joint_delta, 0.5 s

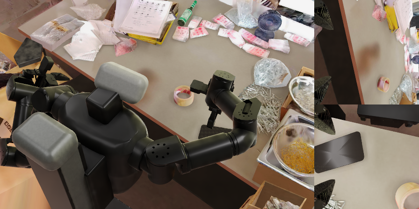R joints -96 -37 108 -95 -22 44 57, 515 -168 96, 7 5 -100, 98 16 8, 92. L joints 32 8 60 -140 0 46 -78, 272 440 162, 75 -33 -58, -39 -92 1, 92. Camera -513 -576 1517, 52 37 -77, 58 -82 0

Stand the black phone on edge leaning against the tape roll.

R522550588540635416541501
